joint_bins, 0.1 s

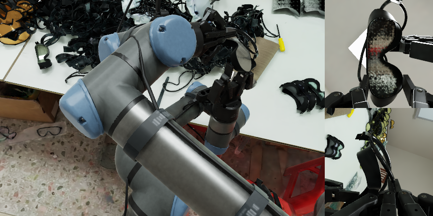R joints -36 -100 -72 -145 26 29, 562 -165 496, 54 -79 -31, 44 -5 90, 2. L joints -127 -156 -51 102 101 -110, 511 -195 441, 32 -1 95, -54 82 20, 49. Camera 74 -30 997, 48 2 -88, 6 -100 1

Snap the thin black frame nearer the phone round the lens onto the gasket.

128 128 128 129 128 125 0 128 128 128 128 128 128 28
